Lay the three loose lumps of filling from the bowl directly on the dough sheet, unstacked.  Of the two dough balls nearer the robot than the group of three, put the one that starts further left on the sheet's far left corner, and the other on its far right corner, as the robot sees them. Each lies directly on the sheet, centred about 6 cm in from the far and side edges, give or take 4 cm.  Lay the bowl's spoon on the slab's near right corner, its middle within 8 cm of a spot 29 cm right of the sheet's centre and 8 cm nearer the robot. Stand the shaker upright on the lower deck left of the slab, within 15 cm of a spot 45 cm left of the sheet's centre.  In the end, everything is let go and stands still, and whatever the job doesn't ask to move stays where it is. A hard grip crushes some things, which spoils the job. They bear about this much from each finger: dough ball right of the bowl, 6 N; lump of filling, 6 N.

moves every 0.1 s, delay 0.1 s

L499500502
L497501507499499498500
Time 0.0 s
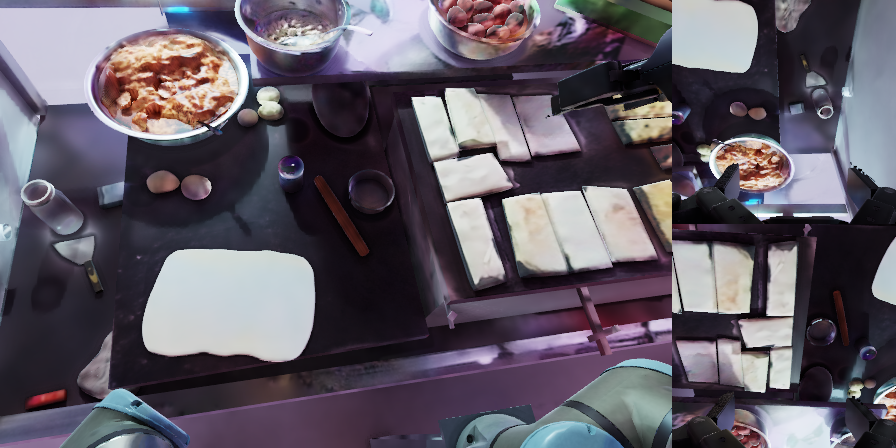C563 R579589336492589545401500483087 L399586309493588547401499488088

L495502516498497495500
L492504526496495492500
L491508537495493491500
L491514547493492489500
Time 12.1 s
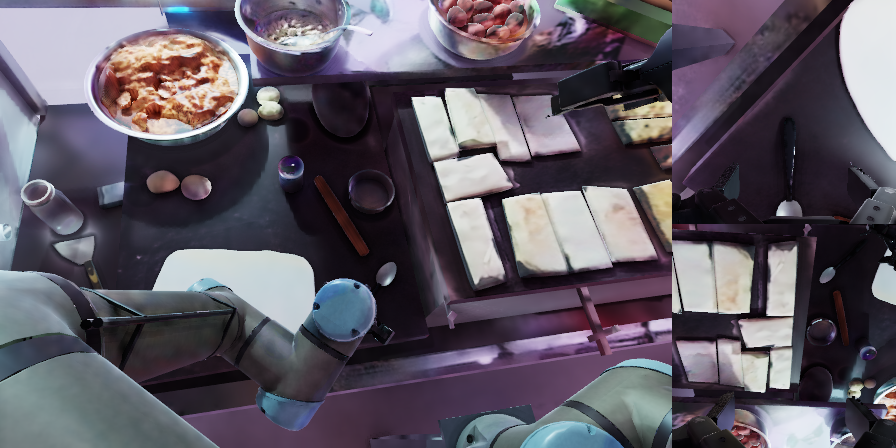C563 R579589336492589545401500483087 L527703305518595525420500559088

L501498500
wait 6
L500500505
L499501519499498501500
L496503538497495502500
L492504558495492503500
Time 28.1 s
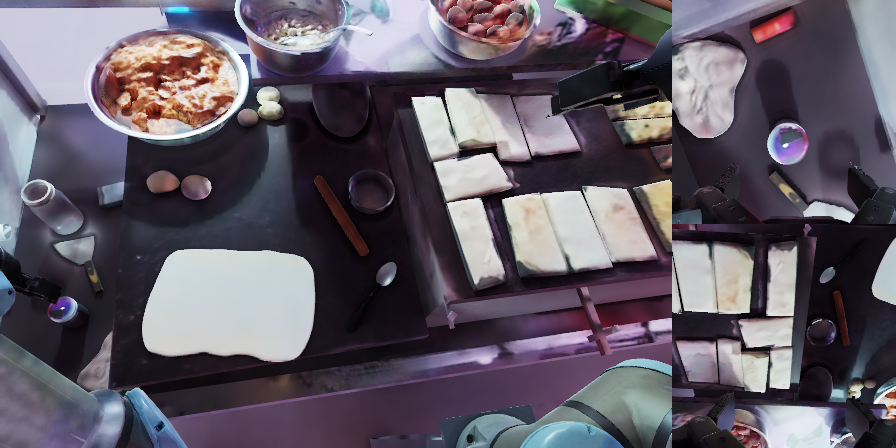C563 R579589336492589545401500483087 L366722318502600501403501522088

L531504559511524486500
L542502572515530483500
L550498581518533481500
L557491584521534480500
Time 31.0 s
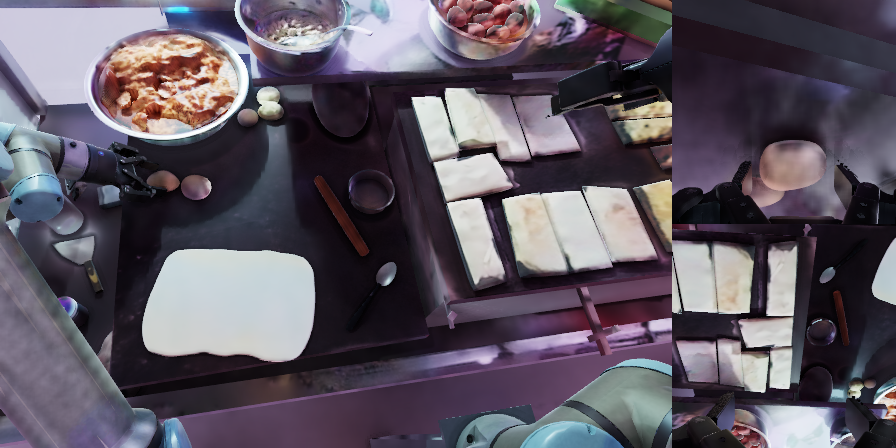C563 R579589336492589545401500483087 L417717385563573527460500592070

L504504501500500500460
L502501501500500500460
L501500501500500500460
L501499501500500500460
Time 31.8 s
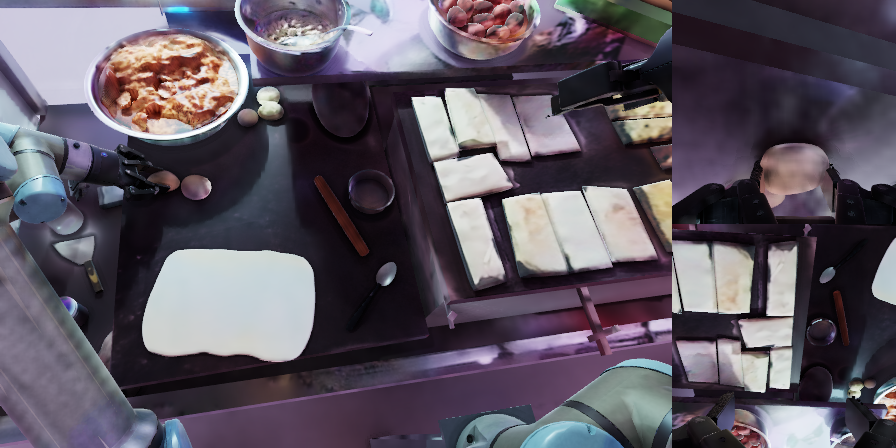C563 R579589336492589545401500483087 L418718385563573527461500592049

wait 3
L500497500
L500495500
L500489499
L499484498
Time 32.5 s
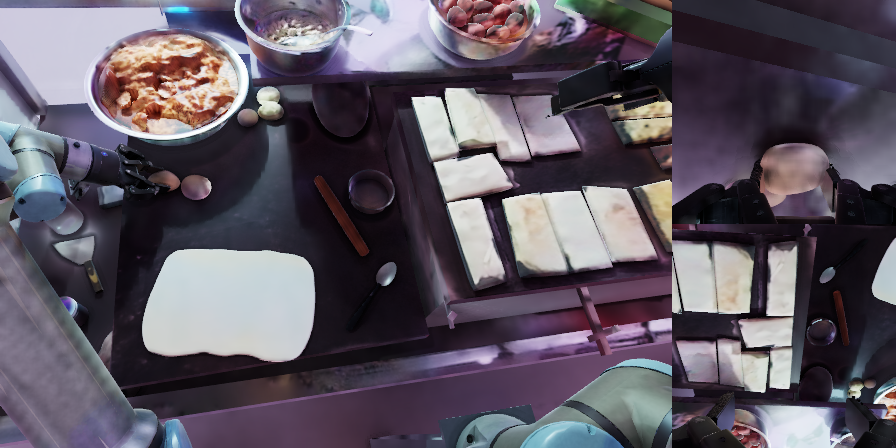C563 R579589336492589545401500483087 L418718385563573526461501592049

L498481497
L497482497
L496482497
L497482497
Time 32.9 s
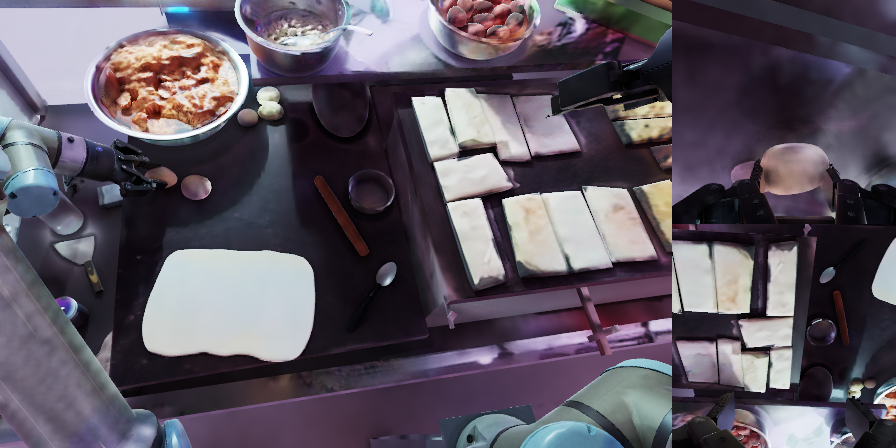C563 R579589336492589545401500483087 L418712384563573526461501592049

L497486498
L499488495
L501488492
L502486489
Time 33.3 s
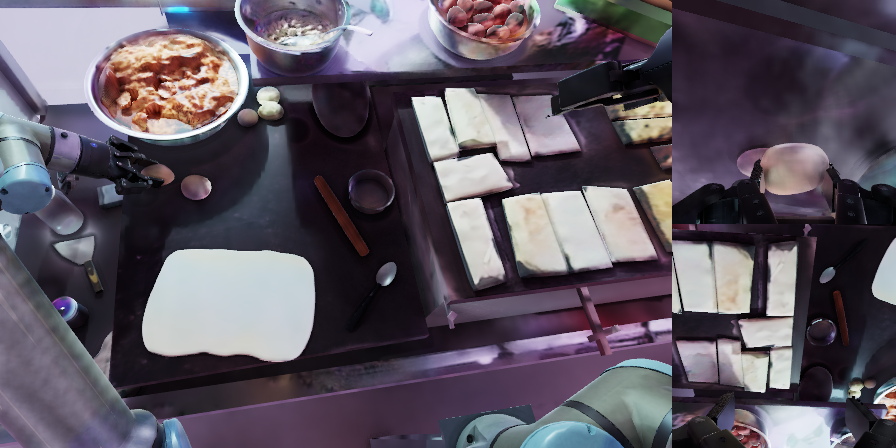C563 R579589336492589545401500483087 L418708382563573526461501592049

L501485490
L501486489
L501485490
L500490493
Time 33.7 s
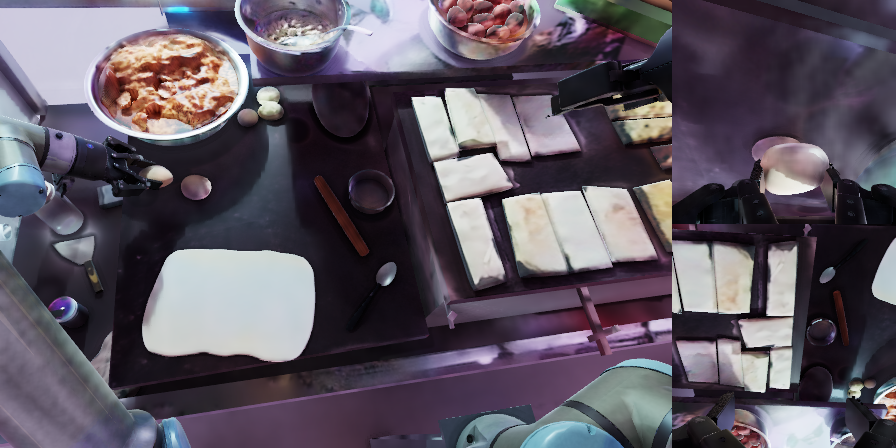C563 R579589336492589545401500483087 L419703378563573526461501592049

L499494498
L499499500
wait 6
L499500499
L500504497500498500490
L502509493500496501490
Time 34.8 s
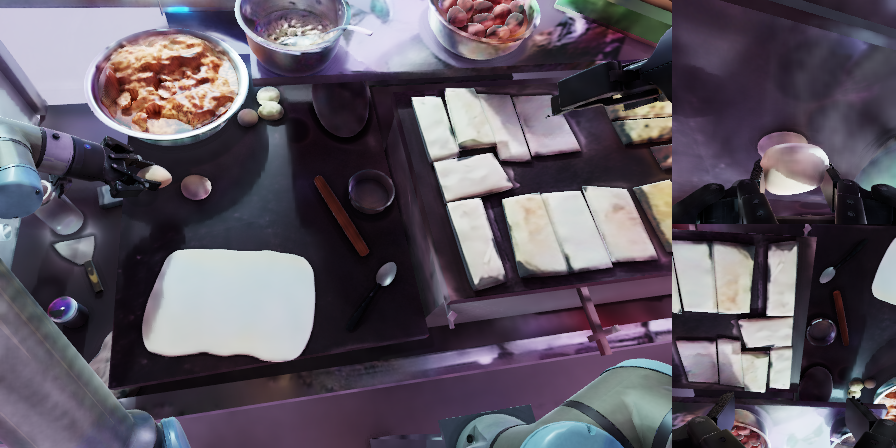C563 R579589336492589545401500483087 L419702377563573526461500592049

L504514489499494501490
L505518484499492501490
L506520480499491501490
L508521476499489501490
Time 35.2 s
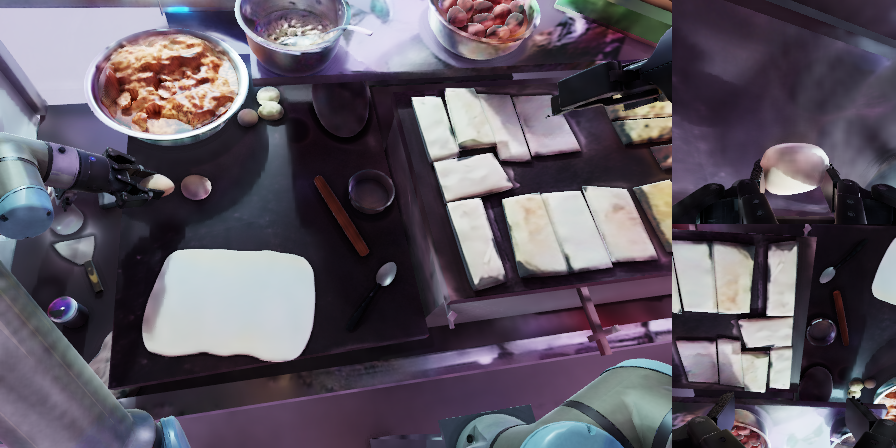C563 R579589336492589545401500483087 L420707372559574532452500588049

L510520473499488501490
L512519470499487501490
L514516468499487501490
L515511466499486501490
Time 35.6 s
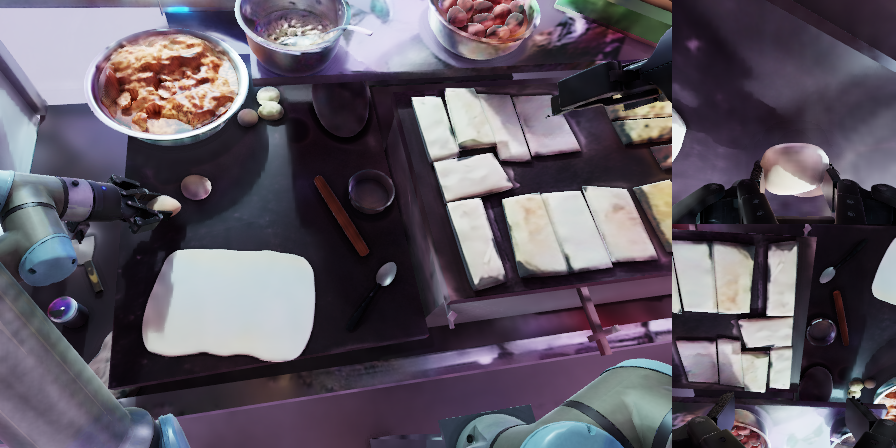C563 R579589336492589545401500483087 L423713363553575539441500581049

L515506465499486500490
L516502464500486499490
L516498464500486499490
L517494465501486499490
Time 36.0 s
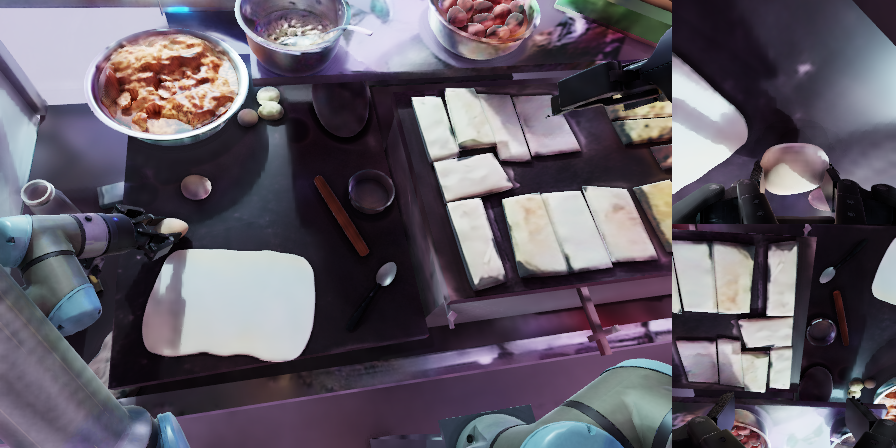C563 R579589336492589545401500483087 L429714351545576547428499569049

L516490467501487499490
L515487470501488499490
L513486473501489499490
L512486477501491499490
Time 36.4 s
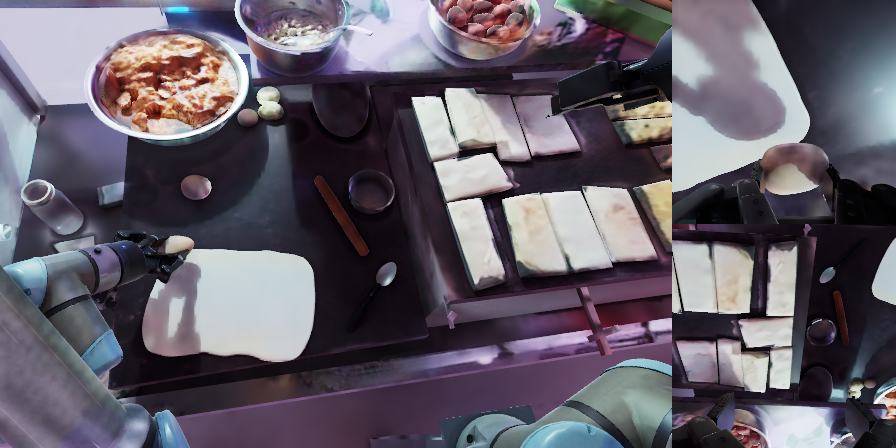C563 R579589336492589545401500483087 L434710339537574555418499557049

L510488481501493498490
L507490486500495498490
L504494492500496499490
L502497497
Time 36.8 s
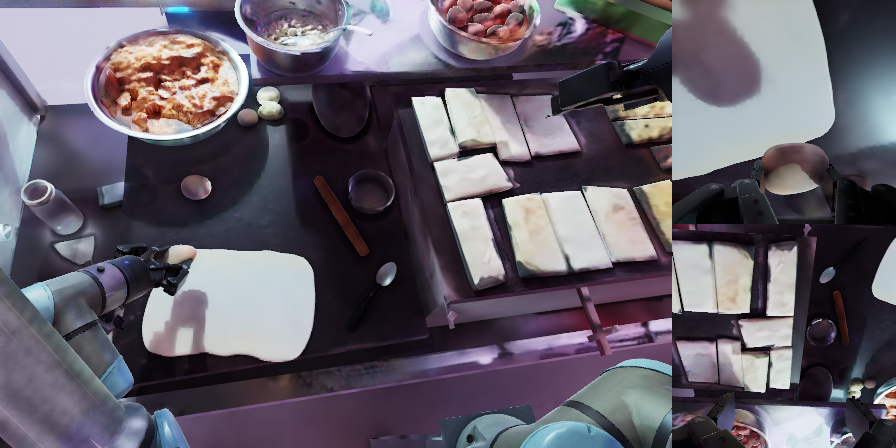C563 R579589336492589545401500483087 L437706333534573559413500550049

hold
L502501499
L502501499
hold
hold
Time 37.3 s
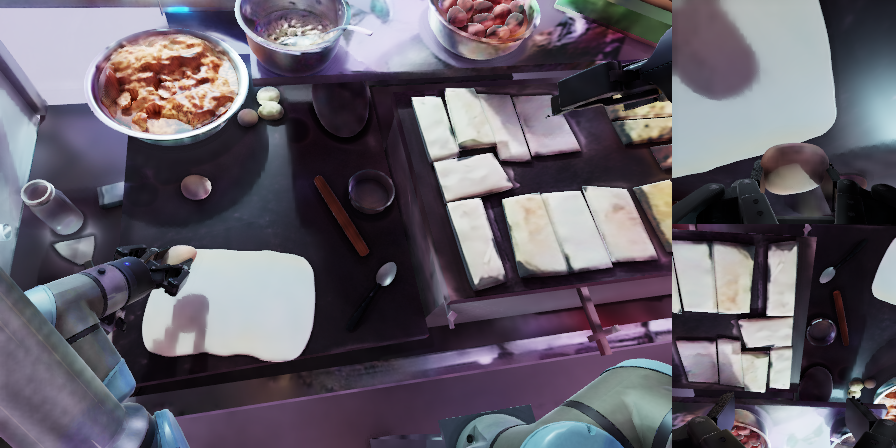C563 R579589336492589545401500483087 L437705332533573560412500548049

hold
L500507499
L500512499
L500517499
L499516500
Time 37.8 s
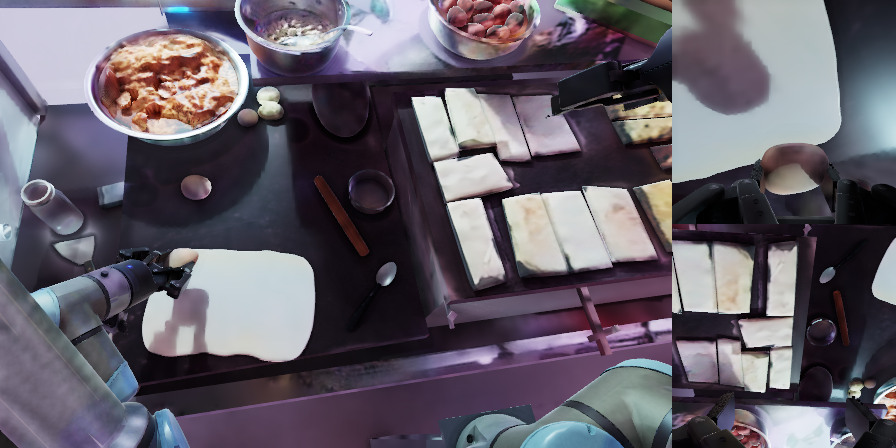C563 R579589336492589545401500483087 L438708332533573559413500548049

L499517500
L499516500
L499515500
L499511500
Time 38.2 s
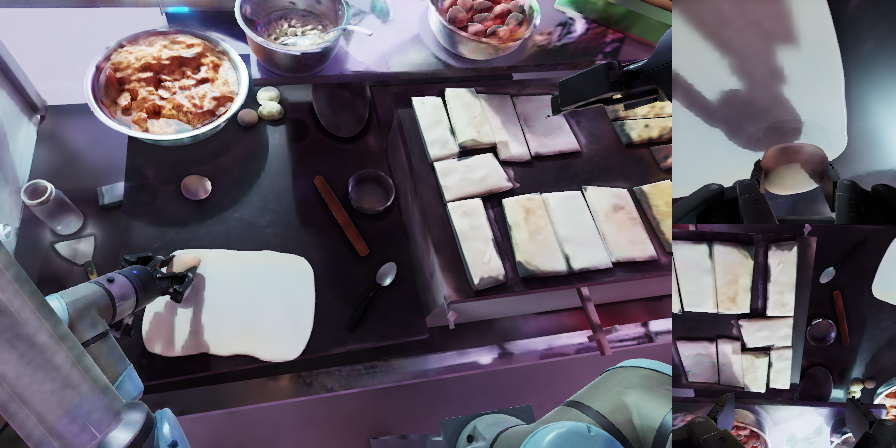C563 R579589336492589545401500483087 L438714332533573559413500548049

L499509501
L499504501500500500522
L499502501500500500522
L499500500500500500522
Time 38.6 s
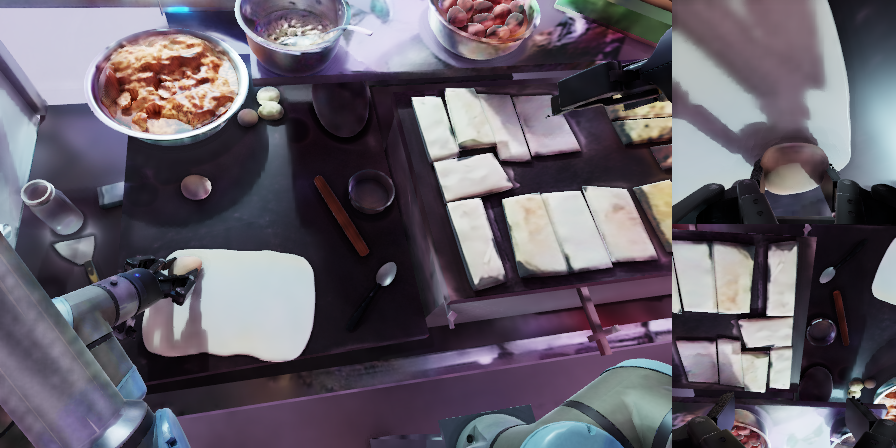C563 R579589336492589545401500483087 L438717331533573559413500548054

L499499501501500500516
hold
hold
hold
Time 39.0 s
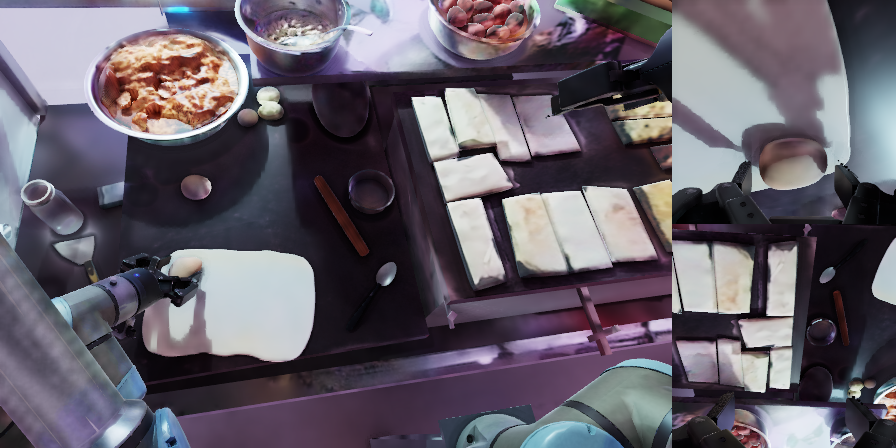C563 R579589336492589545401500483087 L438716332533573560413500548070

hold
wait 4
L500494500500500500518
L500488500500500500518
L500483500500500500517
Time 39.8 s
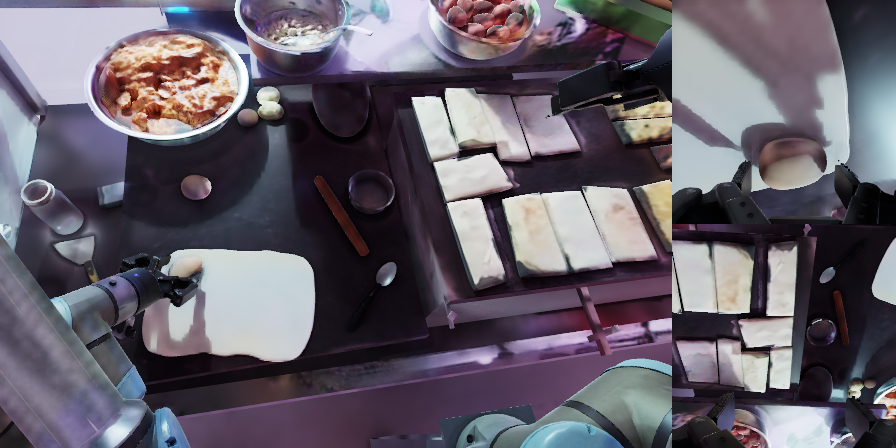C563 R579589336492589545401500483087 L438715332533573560413500548082

L500483500500500500506
L500483500
L500482500
L500482500
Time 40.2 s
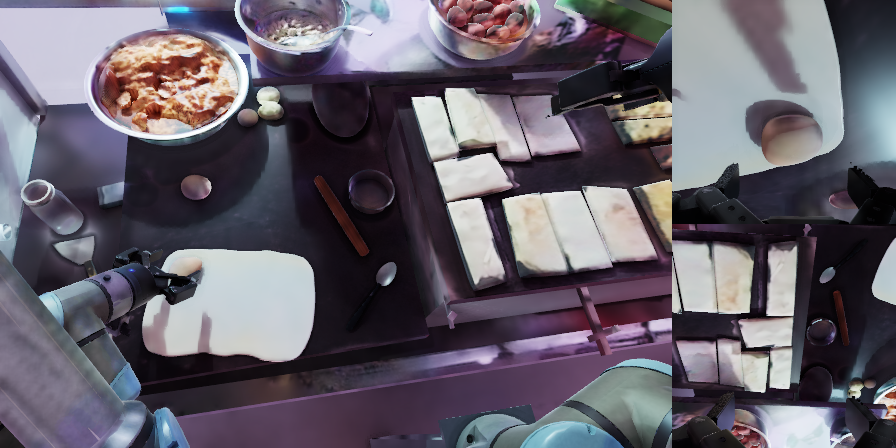C563 R579589336492589545401500483087 L438710332533573560413500548088

L500482500
L500483500
L500482500
L500488500
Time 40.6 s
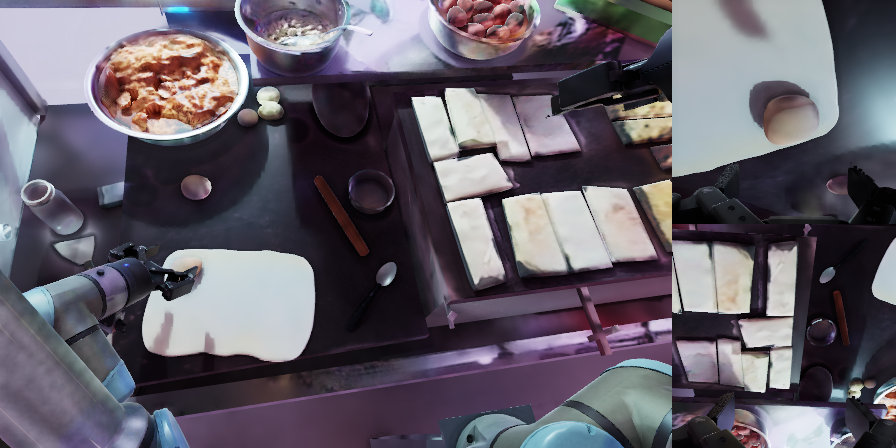C563 R579589336492589545401500483087 L438704332533573560413500548088

L500494500
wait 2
L500501501
L498504503497498500500
L496509506495496499500
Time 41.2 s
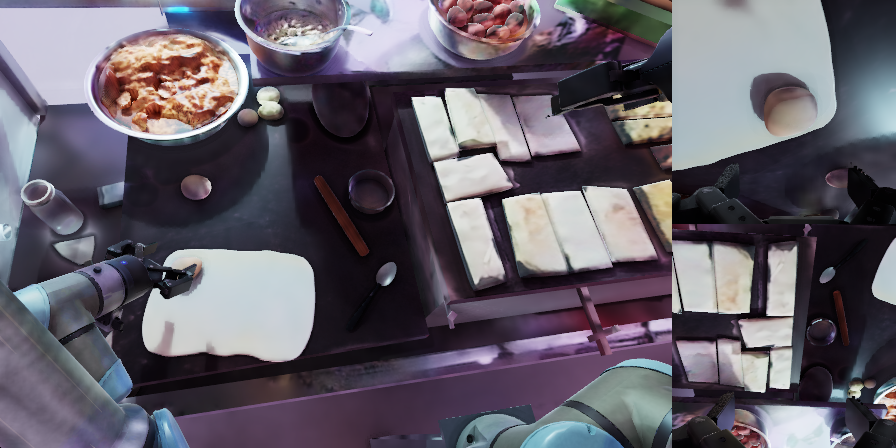C563 R579589336492589545401500483087 L438702332533573560412500548088

L495514509492493498500
L493518512491491498500
L492521515488489498500
L491522519487487499500
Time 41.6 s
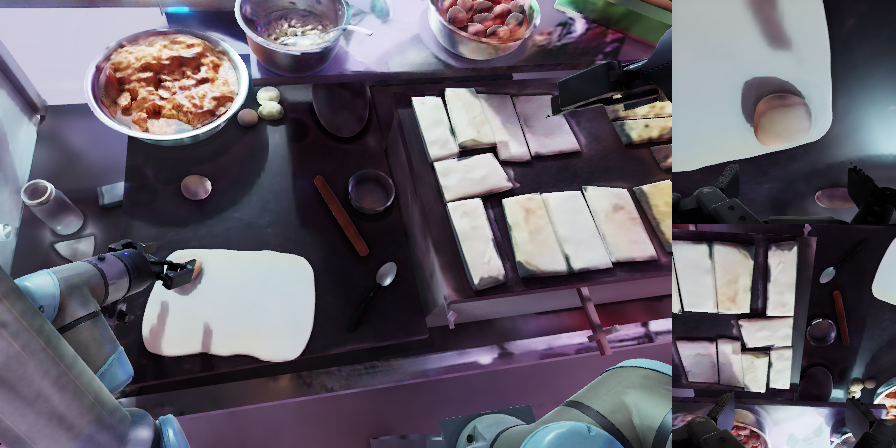C563 R579589336492589545401500483087 L435707335529578555409506540088

L491521522487484499500
L491519526487482500500
L492518528487481500500
L494515531488480501500
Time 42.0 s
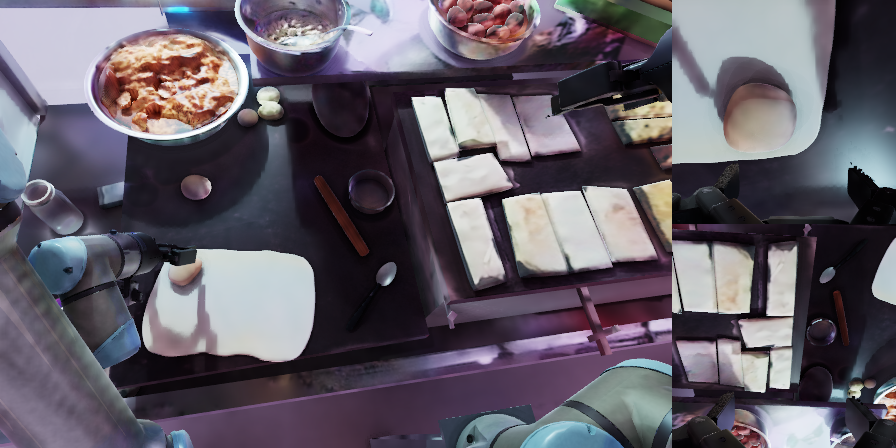C563 R579589336492589545401500483087 L432715343520586546403512519088

L495511533490478502500
L498508534491477503500
L500504535493477503500
L503499535494478504500
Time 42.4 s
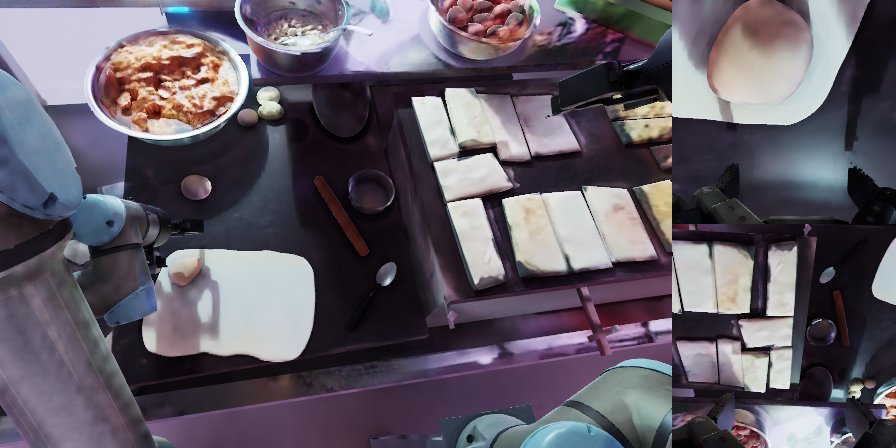C563 R579589336492589545401500483087 L430719355506592538401510490088

L505495535496478504500
L507491534498479505500
L509488533500480505500
L511487529501482505500
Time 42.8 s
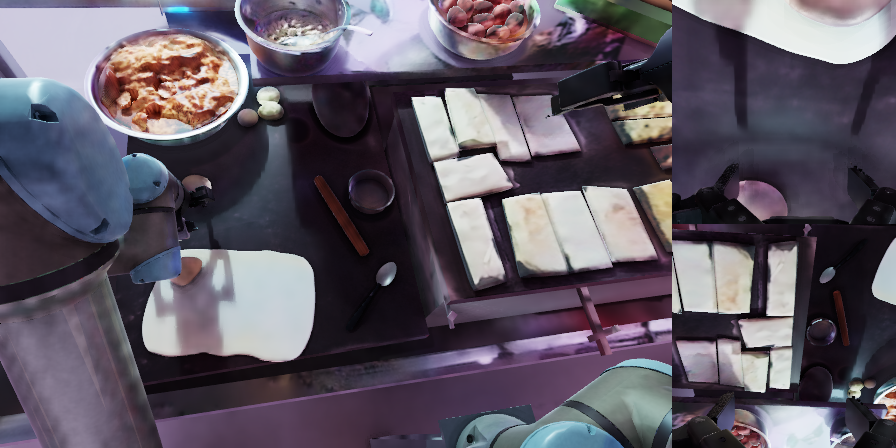C563 R579589336492589545401500483087 L432717367491594534407504464088

L512487526502484504500
L511487522502486504500
L510489518502489503500
L508491513502492502500
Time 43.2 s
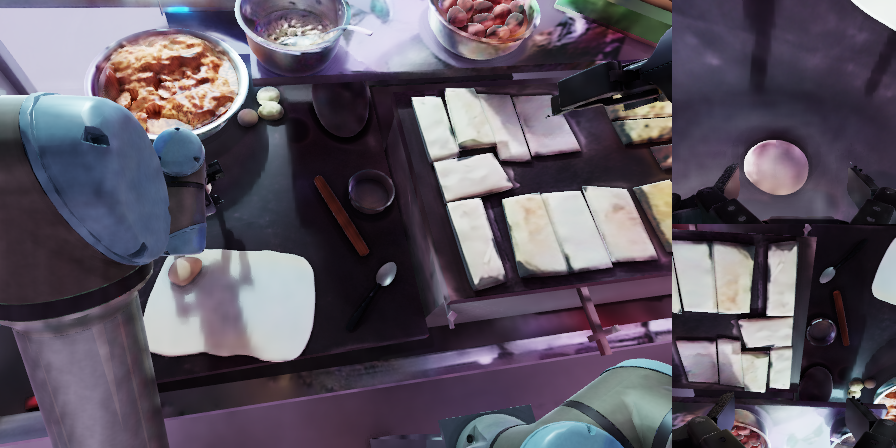C563 R579589336492589545401500483087 L435712376479592533416500446088

L506494508501495501500
L503497504
L502499501
hold
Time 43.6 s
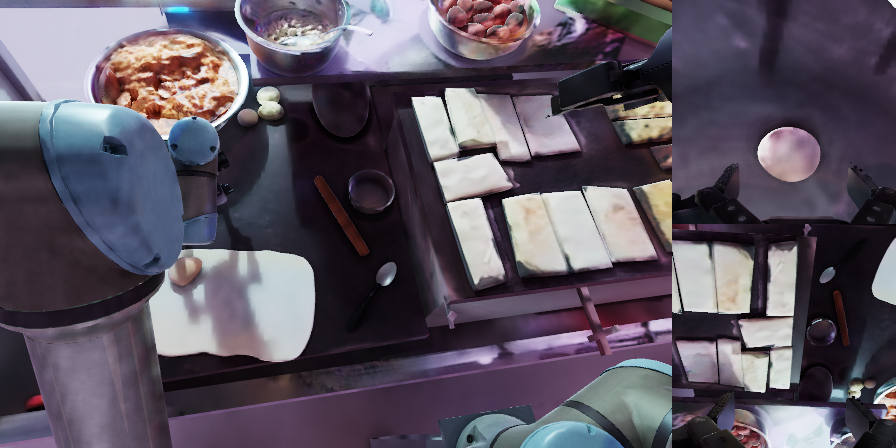C563 R579589336492589545401500483087 L437710379476592532419500441088

hold
hold
L500504502500501500484
L499507503500502500484
L498510504500503500485
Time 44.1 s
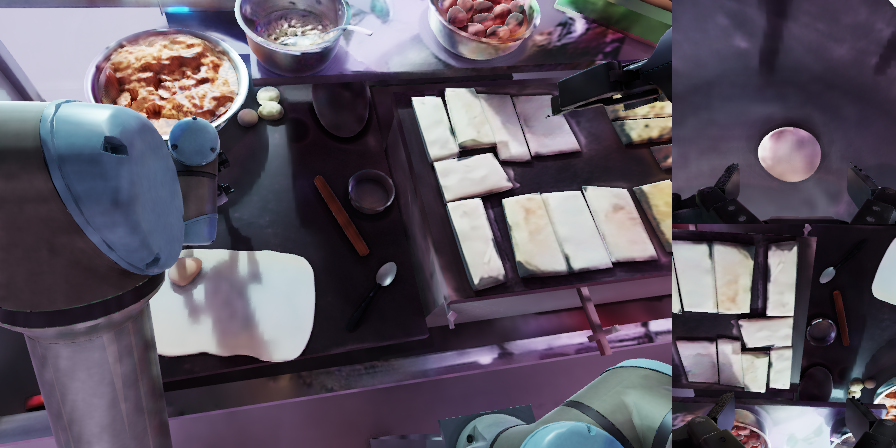C563 R579589336492589545401500483087 L437711379476592532419500441081

L497509504501503500500
L498508504
L498507503500502500500
L498506502
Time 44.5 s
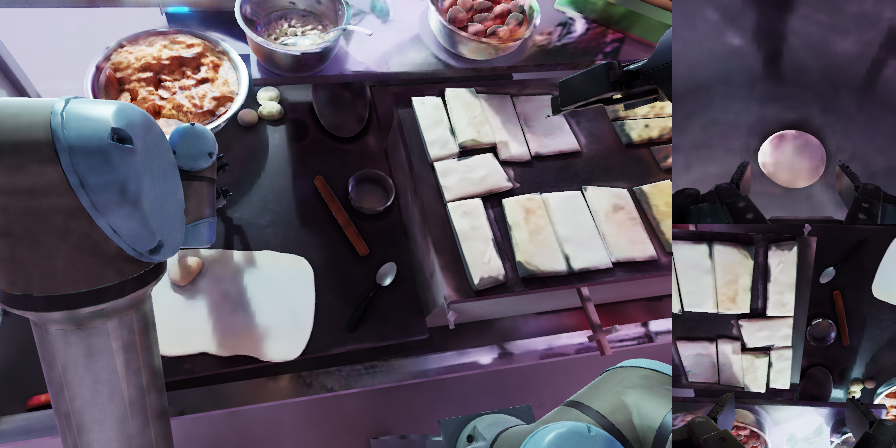C563 R579589336492589545401500483087 L437714381477591534417500444072

L498506503
L498506503
L498505503
L498504502
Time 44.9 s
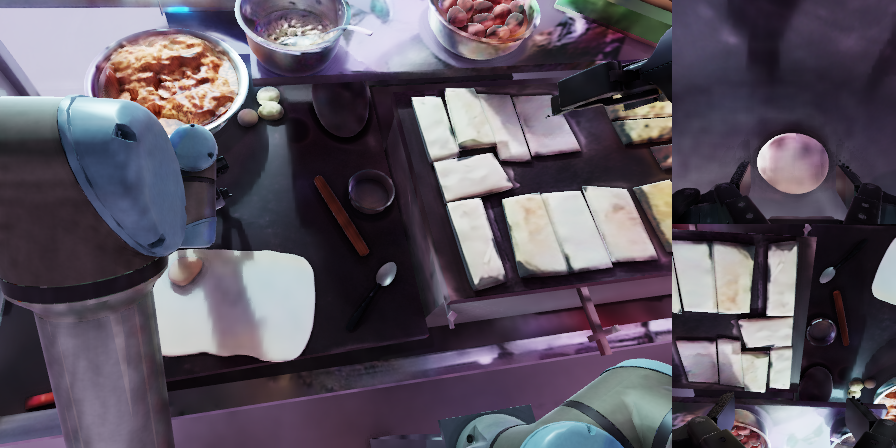C563 R579589336492589545401500483087 L436716381478591534417500445072

L498504502
L499504502
L499503502
L499503502
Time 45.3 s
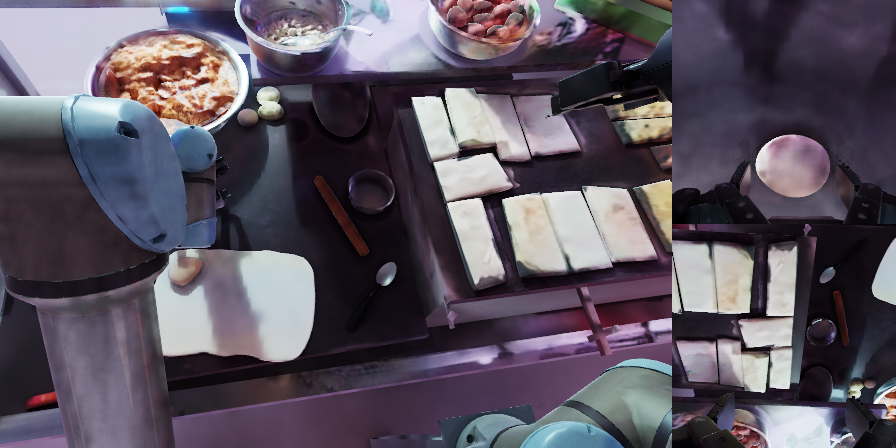C563 R579589336492589545401500483087 L436717382478591534417500445072

L499503502
L498503502
L498502502
L498502502
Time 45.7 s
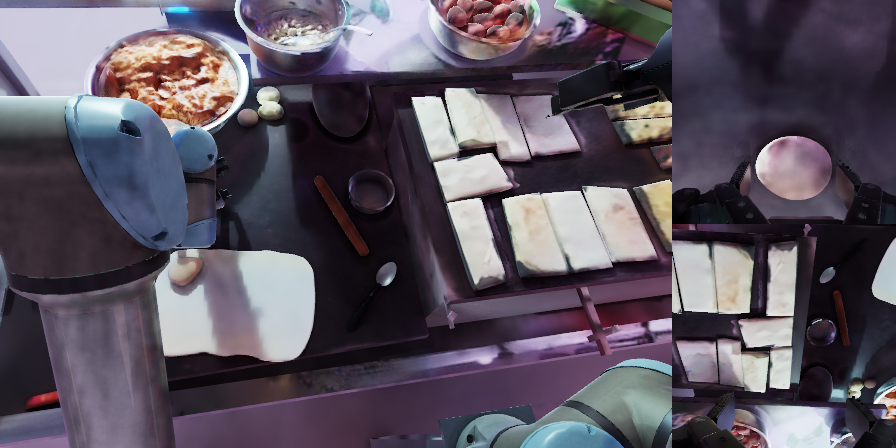C563 R579589336492589545401500483087 L436718382478591534417500445072

L499502502
L499502501
L499502501
L499503501
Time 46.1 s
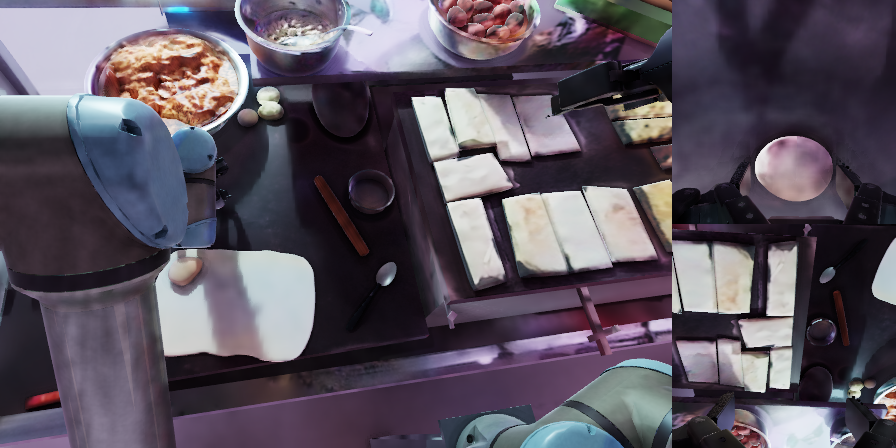C563 R579589336492589545401500483087 L435719383478591534417500445072

L499503502
L498503502
L498501502
hold
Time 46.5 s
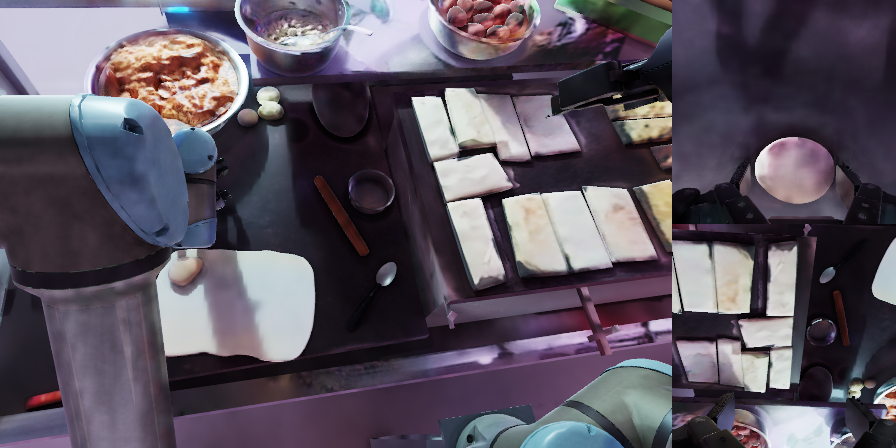C563 R579589336492589545401500483087 L435720383478591534417500445072

hold
hold
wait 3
L500500500500500500487
L500500500500500500487
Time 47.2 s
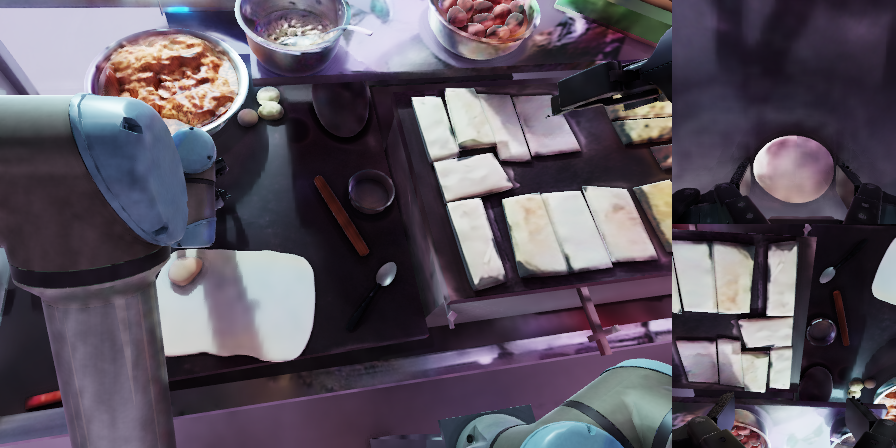C563 R579589336492589545401500483087 L435720383478591534417500445072

L500500500500500500487
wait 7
L500498500
L500495500
L501490498
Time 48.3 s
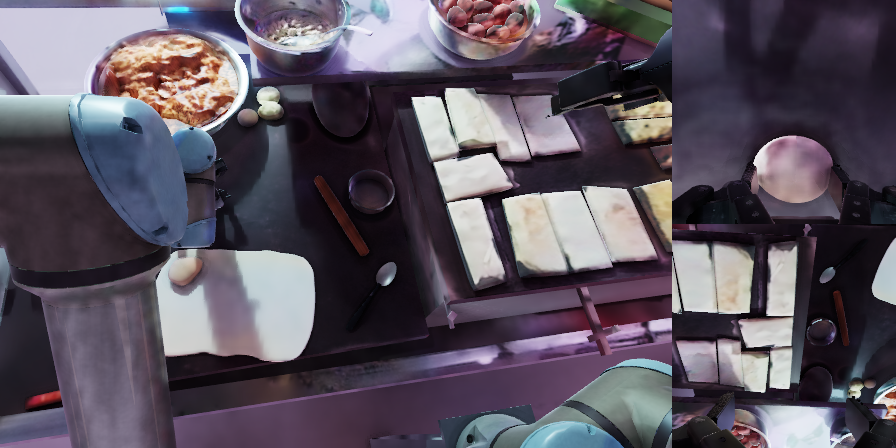C563 R579589336492589545401500483087 L435720383478592533417500445060

L502485498
L503482496
L503486498
L502492498
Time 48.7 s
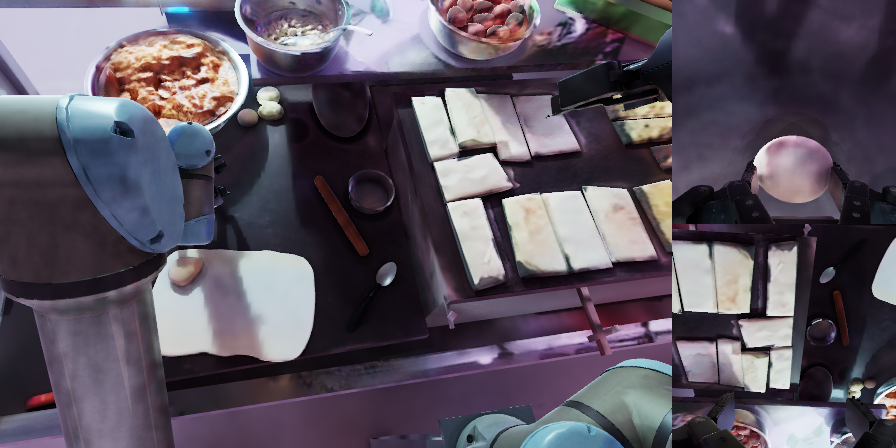C563 R579589336492589545401500483087 L435715382478592533417500445060

L501498500
hold
L501498500
L501498500
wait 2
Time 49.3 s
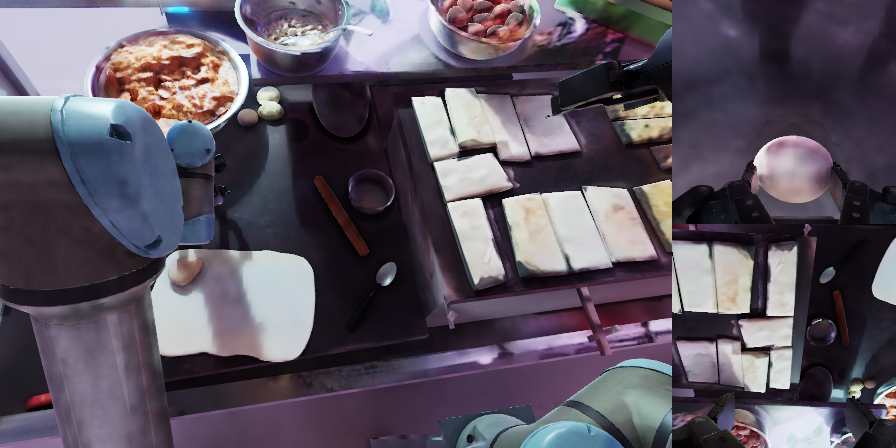C563 R579589336492589545401500483087 L436714382478592534417500445060

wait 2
L517500492500502500500
L557502467500505500500
L604502432500510500500
L630502398500513500500
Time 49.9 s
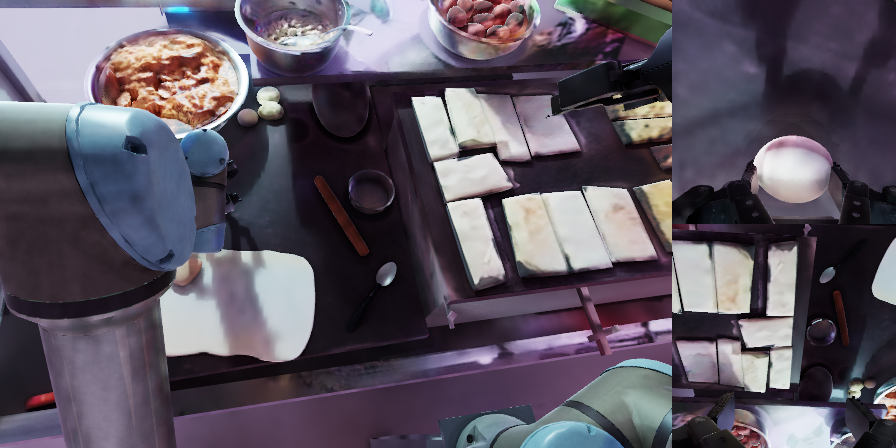C563 R579589336492589545401500483087 L447714375479591534415500448060

L586500426500509500500
L573499420500509500500
L558498422500508500500
L560498416500509500500
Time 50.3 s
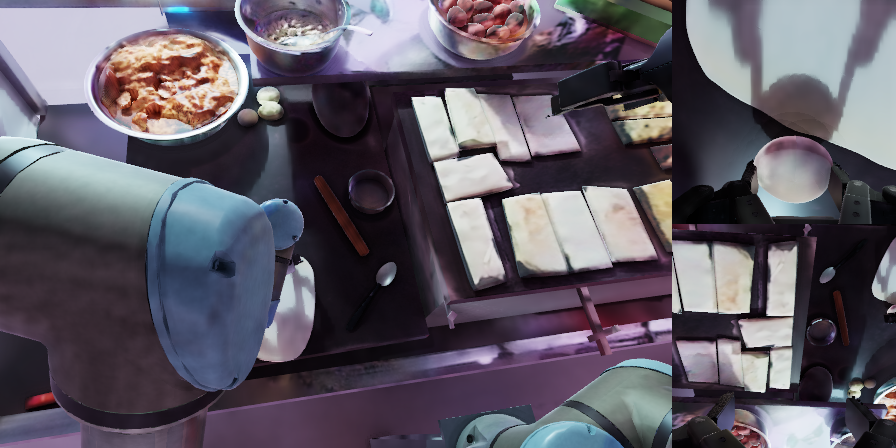C563 R579589336492589545401500483087 L480715345483591537409500459060

L524498461500504500500
L505499490
L500500500
hold
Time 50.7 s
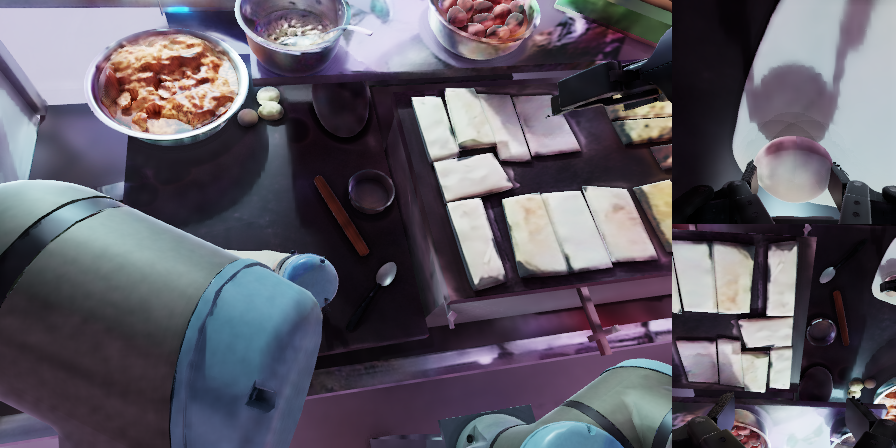C563 R579589336492589545401500483087 L491714329485591538406500465060

hold
L501506501
L502512501
L501513501
L501510500
L500505500500500500517
L500503500500500500517
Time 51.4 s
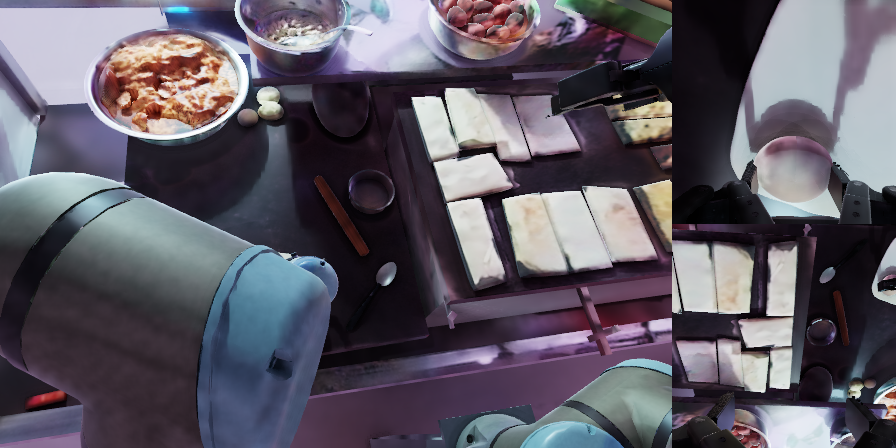C563 R579589336492589545401500483087 L491717330485591538407500465060

L500501500500500500516
L500501499500500500505
hold
hold
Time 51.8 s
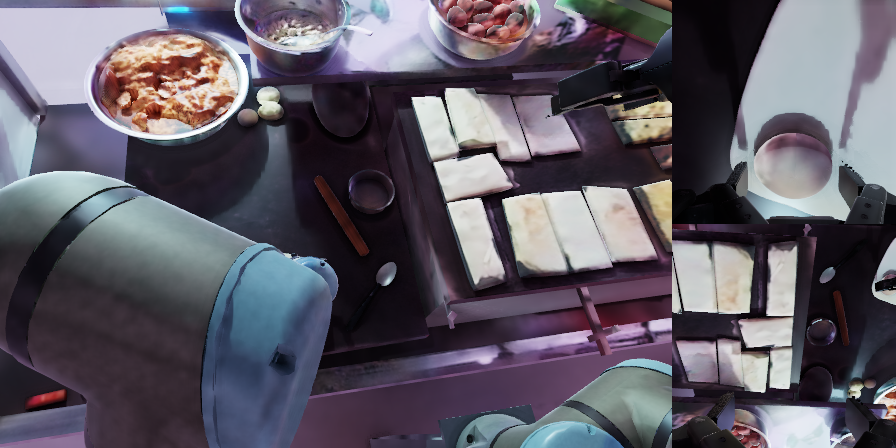C563 R579589336492589545401500483087 L491718330486591538407500465076

hold
hold
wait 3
L500494500500500500512
L500488500500500500512
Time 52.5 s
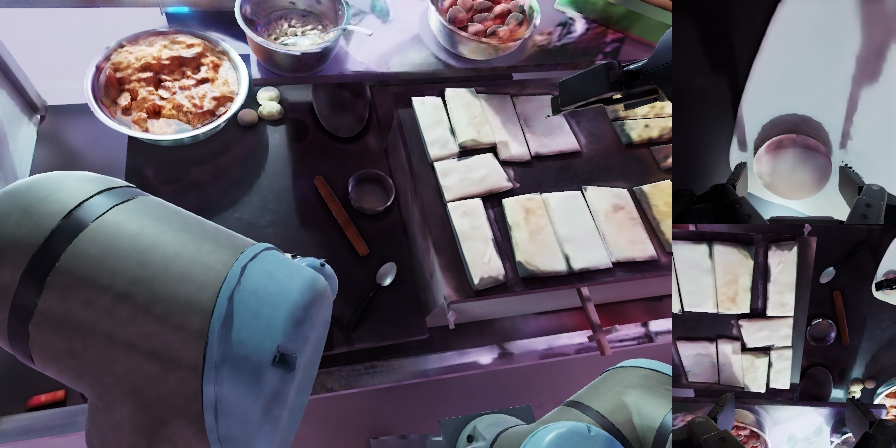C563 R579589336492589545401500483087 L491718329485591538407500464076

L500483501500500500512
L501482501
L500482501
L500481501
